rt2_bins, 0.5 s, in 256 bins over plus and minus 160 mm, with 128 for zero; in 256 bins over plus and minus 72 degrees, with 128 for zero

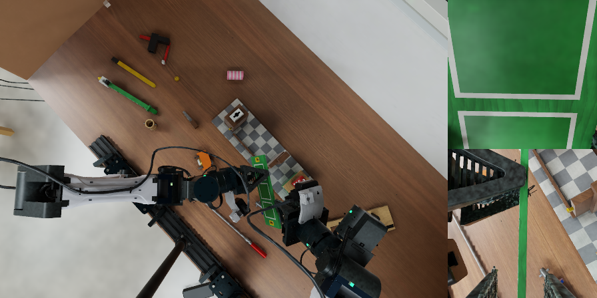R 293 -83 270, 6 61 -79, 83 -47 -30, 27. L 305 4 201, 82 -48 -31, -24 22 -95, 74. Camera 236 56 911, 7 8 -99, 72 -69 -1

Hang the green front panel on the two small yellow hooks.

0 125 135 111 129 130 124 178 128 128 127 128 128 127 164
